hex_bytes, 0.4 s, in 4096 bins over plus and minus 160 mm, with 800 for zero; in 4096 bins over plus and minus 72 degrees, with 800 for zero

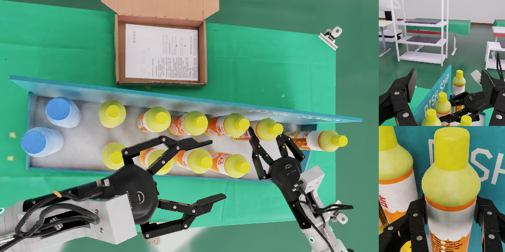R 371 711 23, -39 25 88, 91 0 41, 47. L 158 442 -47, 97 0 25, 25 0 -97, 75. Camera 889, 26 96 3, 96 -26 0

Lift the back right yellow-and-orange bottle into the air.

AFC79868F8AF8397E3B418008008008008008004B0
